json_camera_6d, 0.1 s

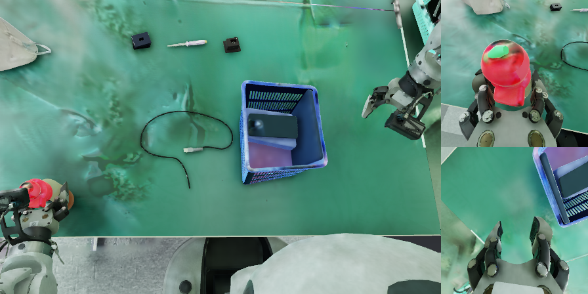R 398 -74 748, -26 53 81, -87 -49 4, 59. L -410 101 692, -21 -71 67, 98 -16 13, 71. Camera 853, 10 -26 -96
{"right": {"position": [0.398, -0.074, 0.748], "rotation": [-0.418, 0.694, -0.586, -0.872, -0.488, 0.044], "gripper": 0.059}, "left": {"position": [-0.410, 0.101, 0.692], "rotation": [-0.014, -0.683, -0.730, 0.978, -0.160, 0.131], "gripper": 0.071}}

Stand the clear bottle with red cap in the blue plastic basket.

{"right": {"position": [0.398, -0.074, 0.748], "rotation": [-0.418, 0.695, -0.585, -0.872, -0.487, 0.045], "gripper": 0.060}, "left": {"position": [-0.388, 0.080, 0.673], "rotation": [0.022, -0.682, -0.731, 0.986, -0.104, 0.127], "gripper": 0.030}}
